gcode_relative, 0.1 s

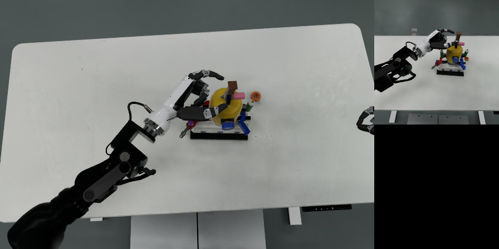R 382 -359 238, 14 98 -11, 91 -17 -38, 0, tips -41 136 183, -46 161 203, -49 122 152, -69 128 142, -89 134 133. L 447 -50 282, 7 -95 30, 100 8 1, 57, tips 37 85 198, 40 173 210, 44 111 155, 65 115 148, 87 119 142. Camera 158 27 959, 30 0 -95, 0 -100 0

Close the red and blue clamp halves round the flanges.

T1 G91 G1 X0.9 Y3.3 Z-2.4
T2 G91 G1 X-0.3 Y3.7 Z-0.7 A0.0 B0.0 C0.0 S62.7
